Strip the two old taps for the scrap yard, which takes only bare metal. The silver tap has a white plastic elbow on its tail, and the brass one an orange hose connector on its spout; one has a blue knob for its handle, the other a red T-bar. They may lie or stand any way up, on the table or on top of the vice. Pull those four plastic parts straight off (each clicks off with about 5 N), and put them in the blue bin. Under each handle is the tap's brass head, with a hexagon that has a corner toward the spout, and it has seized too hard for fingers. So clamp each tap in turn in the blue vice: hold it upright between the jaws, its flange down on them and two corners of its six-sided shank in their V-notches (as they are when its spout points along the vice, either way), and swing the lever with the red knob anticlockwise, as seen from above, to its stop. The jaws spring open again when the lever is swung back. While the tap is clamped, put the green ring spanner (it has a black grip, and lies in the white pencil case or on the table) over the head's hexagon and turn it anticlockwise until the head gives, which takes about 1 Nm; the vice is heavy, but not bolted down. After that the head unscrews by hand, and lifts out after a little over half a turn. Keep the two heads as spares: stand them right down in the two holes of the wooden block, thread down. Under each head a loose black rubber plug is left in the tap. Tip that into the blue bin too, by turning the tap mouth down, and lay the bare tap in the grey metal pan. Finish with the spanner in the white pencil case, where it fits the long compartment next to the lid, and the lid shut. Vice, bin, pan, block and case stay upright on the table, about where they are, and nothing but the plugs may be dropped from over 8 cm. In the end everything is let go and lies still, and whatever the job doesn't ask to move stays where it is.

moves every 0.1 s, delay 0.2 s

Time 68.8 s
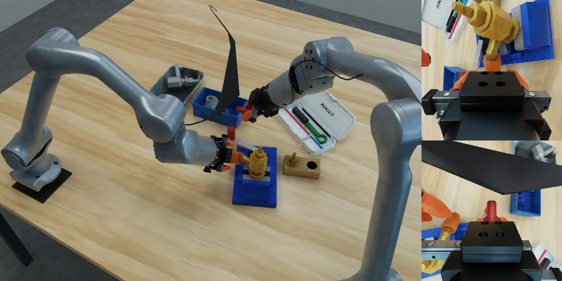C548 R520675431454580540474530408022 L513690410543574552520436575046

R486525553516482494490
R486527552515483494490
R487529552516484493490
R487530551516485493490
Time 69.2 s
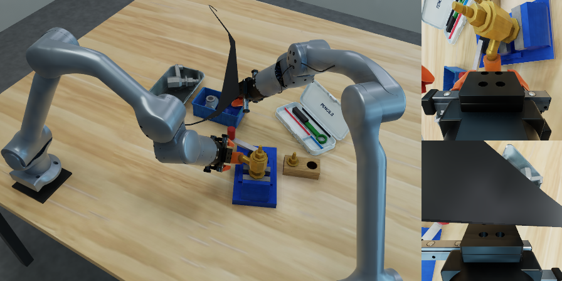C548 R513684455449573545503554416022 L513690410543574552519436575046

R488531544513487494490
R490530538512489495490
R495529521506494497490
R499529506
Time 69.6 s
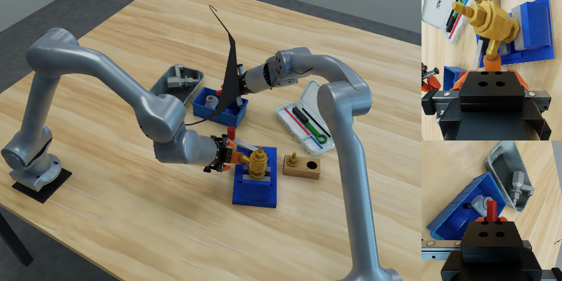C548 R508695475445567550526571434022 L513690410543574552519436575046

R500520501
R500514499
R500506500500500500514
R500503499500500500512
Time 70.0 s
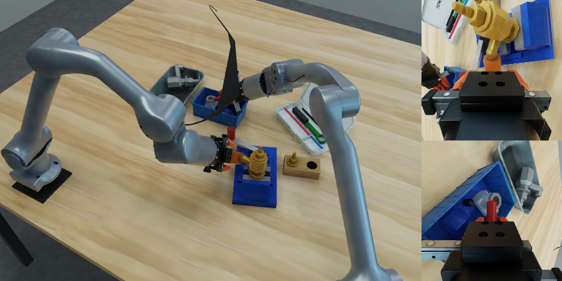C548 R507704479444566551529572437022 L513690410543574552519436575046

R500502499500500500509
hold
hold
hold
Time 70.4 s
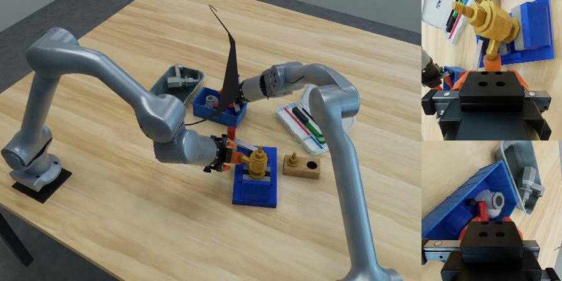C548 R507705478444566551529573438032 L513690410543574552519436575046

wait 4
R501496499
R503491498
R507481495
R510474493
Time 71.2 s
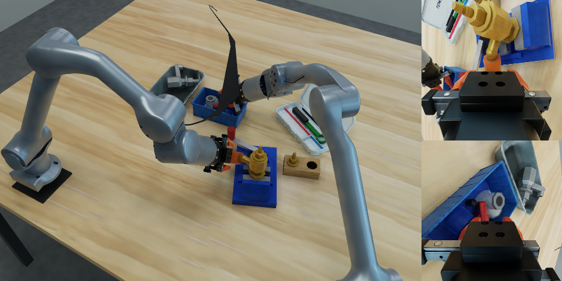C548 R507704478444566551529572437032 L513690410543574552519436575046

R522479495495511503500
R532488496489521505500
R536495496488523504491
R535497497489523505491
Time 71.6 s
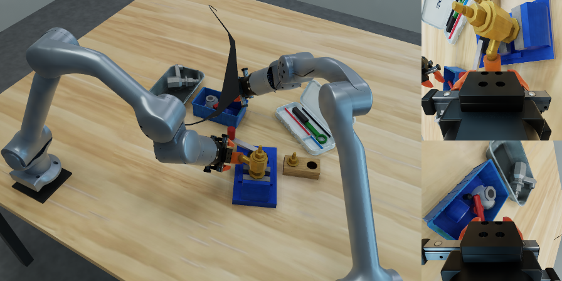C548 R514697476448568553519569430032 L513690410543574552519436575046

R535500497488523505495
R536501497488523504500
R535501498489523505500
R535503497489523505500
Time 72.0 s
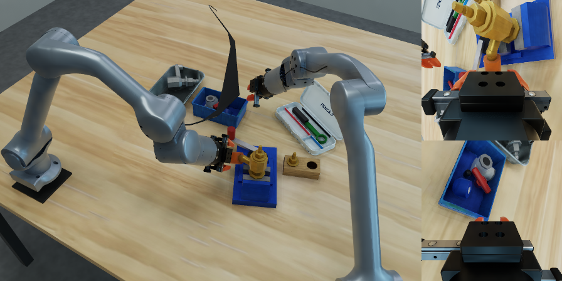C548 R529696474462575555487554417024 L513690410543574552519436575046

R536504497489523505500
R535505498489522505500
R536507498488523504500
R536509498488523504500
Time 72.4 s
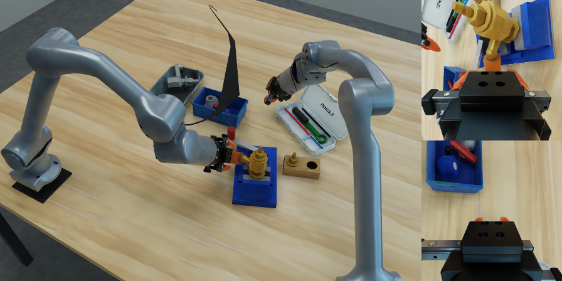C548 R543698472475582552454537419024 L513690410543574552519436575046

R535510498489523505500
R536512498488523505500
R534514498489521504500
R531514499491519504500
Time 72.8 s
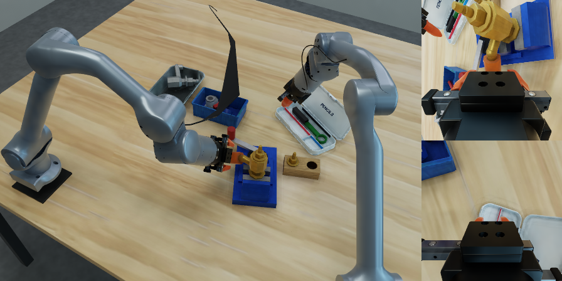C548 R558702470485589542426518435024 L513690410543574552519436575046

R522511499493513503500
R514507500496508501500
R506504500498504500500
R503502500
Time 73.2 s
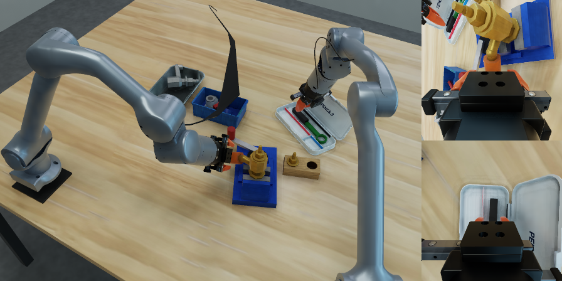C548 R568707469489593534412507453024 L513690410543574552519436575046

hold
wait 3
R500506500499500502500 L503505503
R499512499498501504500 L506510507
R500517499498501504500 L507516511
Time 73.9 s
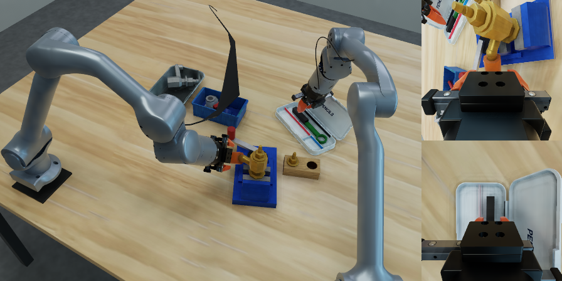C548 R569708469489594533411506455024 L514690410544574552519436575046

R500519499 L509519512
R500516498 L506515509500499501500
R499511498 L503510506
R499505499500500501476 L502504502500500500460
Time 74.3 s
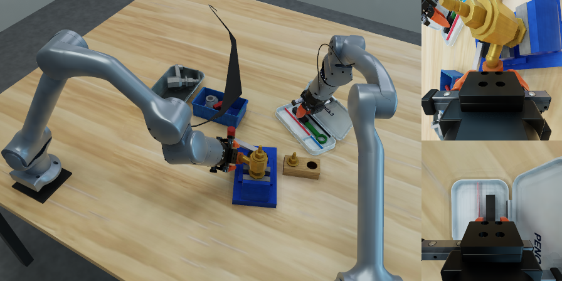C548 R569714469486594532410502456024 L517696414543574552519436575046

R499504498499500501477 L500502501500500501460
R499501499500500500487 L500501500500500501469
R499501499500500500487 L500500501500500500471
R499501499499500500487 L500500501500500500471
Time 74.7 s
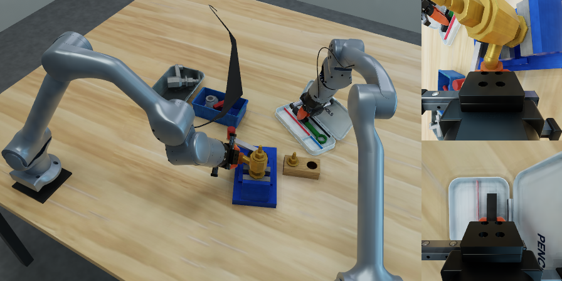C548 R569716469486594532410501456014 L517698414543574552519437575030

L500500501500500500471
hold
hold
R500496499 L497503503
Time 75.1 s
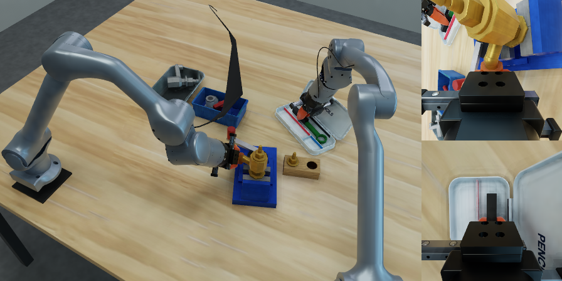C548 R569716469486594531410501456014 L517698414543574552519437575030

R500491499 L493505506
R500479501 L488506510
R499470502 L482508514501498501490
R491463490502504500490 L477496526497491496490
R484459477502508500490 L483477528492485489490
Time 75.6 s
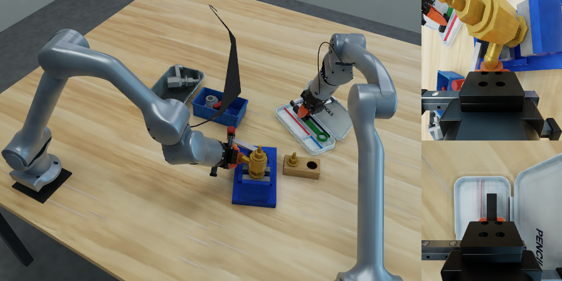C548 R569711468486594530410500456014 L516699416544574551518437575030

R476455470501509500490 L489473534490481485490
R472455468501511500490 L492478540489480484490
R468457466501513499490 L496484545489479483490
R467458465501514499490 L500488547489478483490
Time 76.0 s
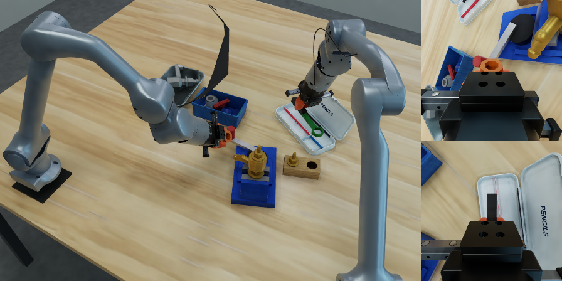C548 R562695458490594532405500469014 L509692430544573553489446583030

R464460464501515500490 L502494550489479484490
R464462464501516500490 L504498553489479483490
R461467464501516500490 L506505556489478484490
R460471464501517500490 L509510557489479484490
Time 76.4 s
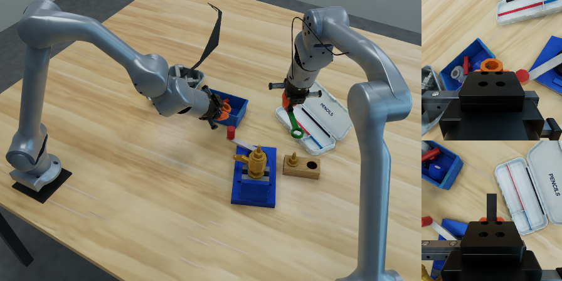C548 R549680443499594533400501494014 L509687450545570555451468581030

R464486474501508500490 L514517553490481486490
R467499485 L515524550491483488490
R483506492 L510530528495491493490
R494507498 L502534508499497499490
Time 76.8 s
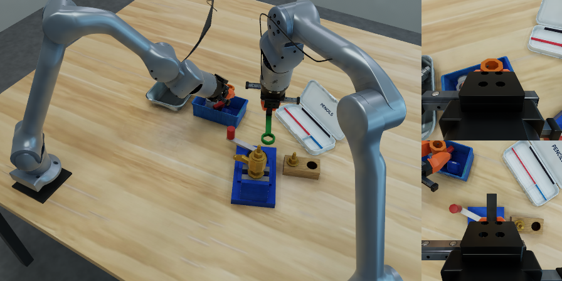C548 R534672431506594533401502512014 L514692473545569558424495565030

R500503500 L500527498
L500517498
R500498500 L501507498500501500514
R500498500 L500503497500501500512
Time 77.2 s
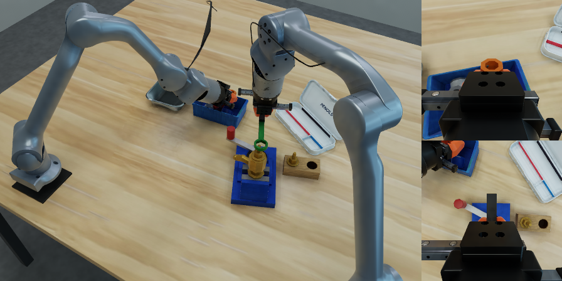C548 R532675429505594533401502512014 L516703479544568558420499560030

R500497501 L500501498500500500509
R500498501 L501501498
L501500498
L501501497
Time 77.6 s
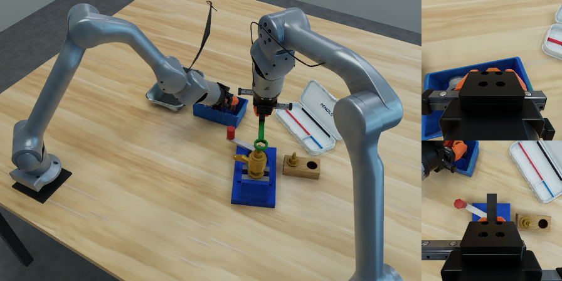C548 R532674429505594533401502512014 L515704479544568558420499560040

L500496496
L498491496
L497483494
L496478492
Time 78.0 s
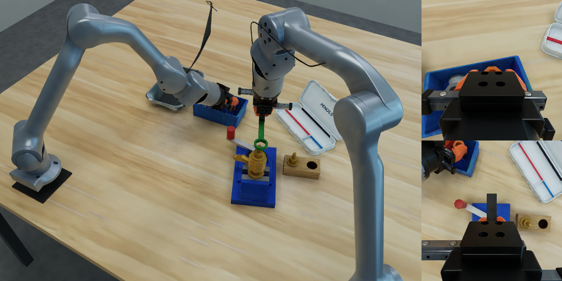C548 R532674429505594533401502512014 L515703478543569558420499561040

L498482494
L499488496
L499495498
L501497499
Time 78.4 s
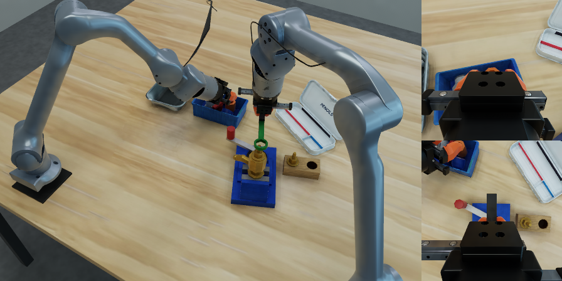C548 R532674429505594534401501512014 L513697475544569558420499561040

hold
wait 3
R499502500
R499504500500501501490
R499505499
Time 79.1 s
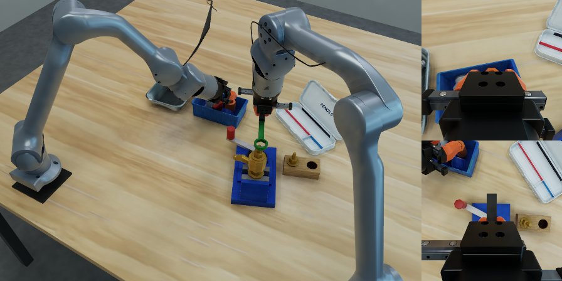C548 R532674429505594534401501512014 L514696475544568558420499561040

R499505499
R499504499
R499504499
R499505499
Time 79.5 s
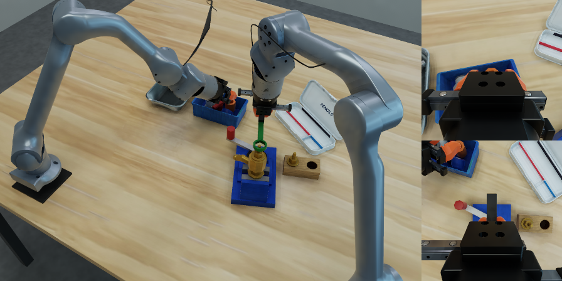C548 R531676430505594534401501513014 L514696475544568558420499561040

R499506499
R499506499
R499506499
R499506499
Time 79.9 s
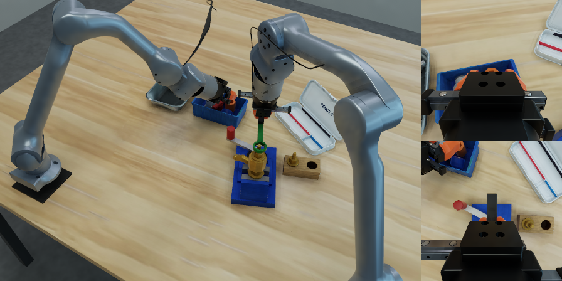C548 R531677430505594534401501513014 L514696475544568558420499561040

R499506499
R499506499
R500506498
R500506498
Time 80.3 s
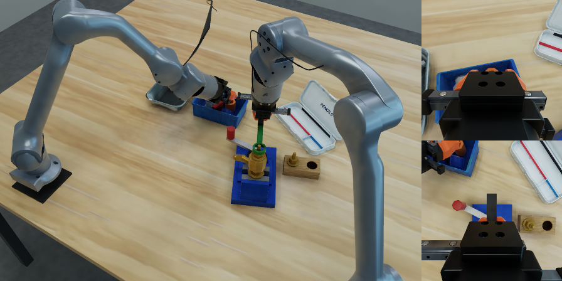C548 R531679430505594534401501513014 L514696475544568558420499561040

R499506499
R500507499
R500507499
R500505499
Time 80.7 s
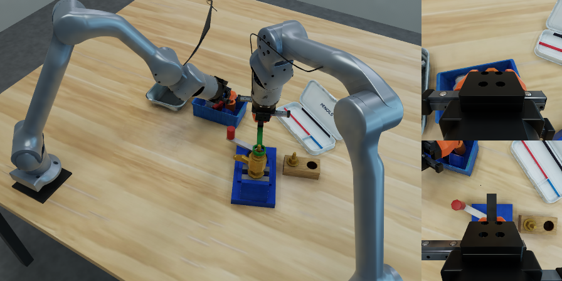C548 R531680430505594534401501512014 L514696475544568558420499561040

R500504499
R500503499
R500500500
hold
